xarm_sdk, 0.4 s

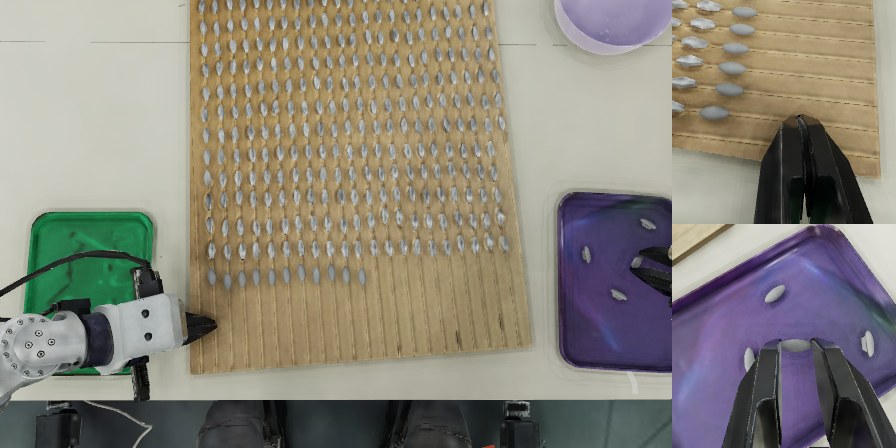R 265 -312 41, 36 53 -77, 83 -55 1, 18. L 196 137 16, 16 -75 -64, -98 -19 -2, 0. Camera 146 12 721, 22 -1 -98, 2 -100 1
right.set_servo_cartesian([265.2, -312.4, 41.4, 179.0, -39.9, 57.2])
right.set_gripper_position(182)
left.set_servo_cartesian([196.1, 137.0, 16.2, -178.4, -50.4, -80.0])
left.set_gripper_position(0)

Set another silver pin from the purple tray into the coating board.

right.set_servo_cartesian([260.7, -250.2, 42.1, 180.2, -30.9, 65.1])
right.set_gripper_position(112)
left.set_servo_cartesian([190.5, 140.8, 8.5, -180.3, -48.6, -78.7])
